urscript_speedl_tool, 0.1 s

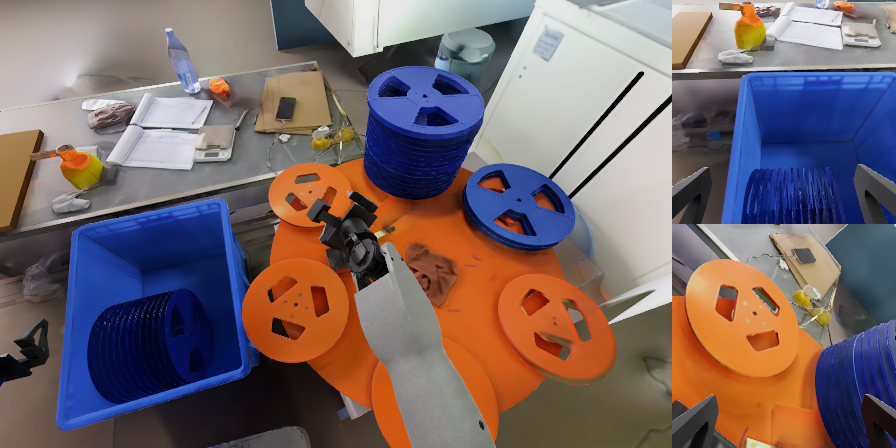R 17 571 427, -27 43 86, 57 -65 50, 89. L -631 628 162, -22 35 91, 97 0 24, 89. Base. Camera 812, 1 83 56, 100 -1 0

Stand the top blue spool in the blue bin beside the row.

speedl(in_tool([-0.074, 0.111, 0.030, 0.13, -0.15, -0.36]), a=5) # right
rq_move(2) # right
speedl(in_tool([0.000, 0.000, 0.000, 0.00, 0.00, 0.00]), a=5) # left
rq_move(2) # left
set_base([0.000, 0.000, 0.00])
